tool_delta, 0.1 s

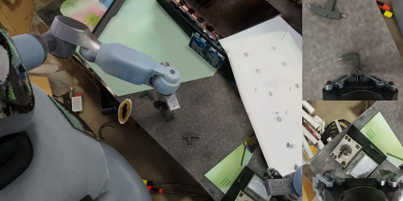R 398 959 82, 0 100 0, -4 0 100, 103. L 57 1089 438, 1 100 0, -95 1 -31, 3. Camera 1100, 0 91 41, 100 0 0

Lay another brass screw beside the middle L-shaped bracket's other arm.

R500500500500500500501 L500500500500500500498
